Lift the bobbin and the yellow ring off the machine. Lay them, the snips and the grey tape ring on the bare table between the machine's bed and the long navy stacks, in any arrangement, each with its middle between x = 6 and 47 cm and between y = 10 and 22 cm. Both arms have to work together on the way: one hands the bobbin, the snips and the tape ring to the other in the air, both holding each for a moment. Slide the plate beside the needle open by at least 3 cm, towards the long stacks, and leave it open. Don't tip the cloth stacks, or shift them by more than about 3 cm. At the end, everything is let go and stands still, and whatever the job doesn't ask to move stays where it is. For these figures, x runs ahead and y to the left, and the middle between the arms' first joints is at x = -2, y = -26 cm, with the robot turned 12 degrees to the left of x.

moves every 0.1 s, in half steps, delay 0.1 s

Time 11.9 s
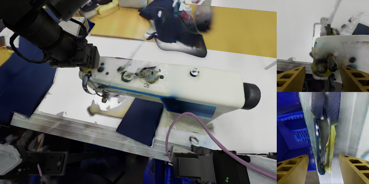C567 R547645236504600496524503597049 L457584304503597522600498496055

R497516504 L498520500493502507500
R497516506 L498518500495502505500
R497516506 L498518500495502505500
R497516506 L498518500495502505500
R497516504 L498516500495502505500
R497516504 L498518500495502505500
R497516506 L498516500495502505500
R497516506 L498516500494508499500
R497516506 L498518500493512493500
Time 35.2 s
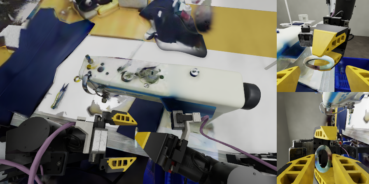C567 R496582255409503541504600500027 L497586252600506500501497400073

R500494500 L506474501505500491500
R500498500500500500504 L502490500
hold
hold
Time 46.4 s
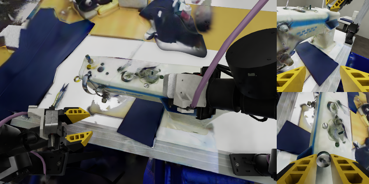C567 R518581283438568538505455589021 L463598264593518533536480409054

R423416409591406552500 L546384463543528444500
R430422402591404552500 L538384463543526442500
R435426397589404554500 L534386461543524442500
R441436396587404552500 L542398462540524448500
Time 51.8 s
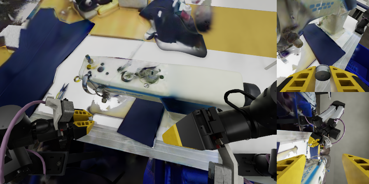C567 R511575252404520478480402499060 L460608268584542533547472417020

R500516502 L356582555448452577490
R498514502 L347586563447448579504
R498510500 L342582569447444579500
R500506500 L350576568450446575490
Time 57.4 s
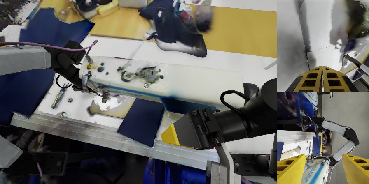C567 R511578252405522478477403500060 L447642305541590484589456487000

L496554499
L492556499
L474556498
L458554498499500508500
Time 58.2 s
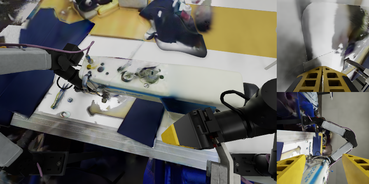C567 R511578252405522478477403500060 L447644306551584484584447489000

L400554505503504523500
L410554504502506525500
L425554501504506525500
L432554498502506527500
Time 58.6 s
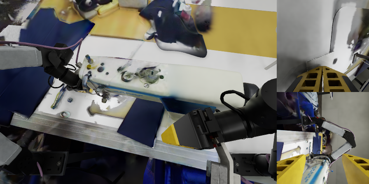C567 R511578252405522478477403500060 L439644308554583484583445489000

L436554496502504529500
L440554493499502530500
L444554493499502530500
L445554491499500530500
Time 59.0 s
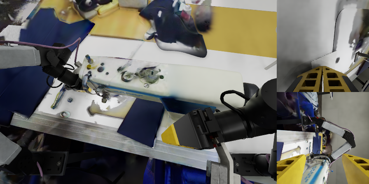C567 R511578252405522478477403500060 L437644309554583485582444487000

L445554491499500530500
L445554491499500530500
L445554491499500530500
L445554491497500530500
L457534489499500530540
L470512487499500530540
L463496488499500534540
L453488489498498536522
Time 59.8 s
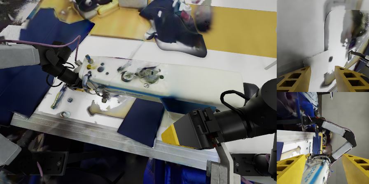C567 R511578252405522478477403500060 L439641309555582485581443486041

L451456490497498532514
L461420490499498522500
L474392496502498512500
L483384495503498509500
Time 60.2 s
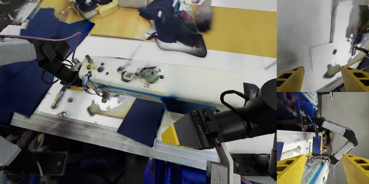C567 R511578252405522478477403500060 L435635308544588484587453487059

L483410489499498508500
L482438483497498508500
L483468481495498507500
L484480483497498506500
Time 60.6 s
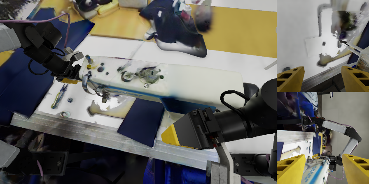C567 R511578252405522478477403500060 L435623309543589484588454486059

L487482492
L488484498505498505500
L488484500506498503500
L488484502506498503500
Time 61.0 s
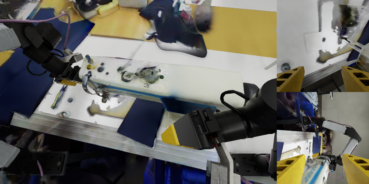C567 R511578252405522478477403500060 L434623307543589482588455487059

L490486502506498503500
L492492501
L496496501
hold
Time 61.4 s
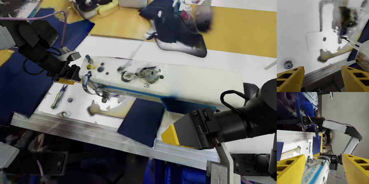C567 R511578252405522478477403500060 L433620308542590485589456487059

hold
hold
hold
hold
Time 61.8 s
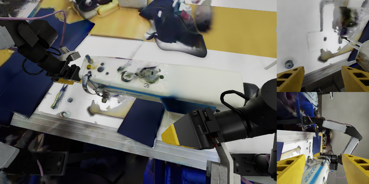C567 R511578252405522478477403500060 L433620308541590485589457487059

hold
hold
hold
hold
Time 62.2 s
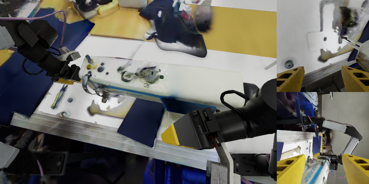C567 R511578252405522478477403500060 L433620308541590485589457487059

hold
hold
hold
hold
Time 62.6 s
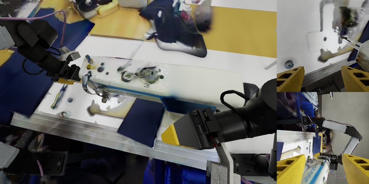C567 R511578252405522478477403500060 L433620308541590485589457487059

done
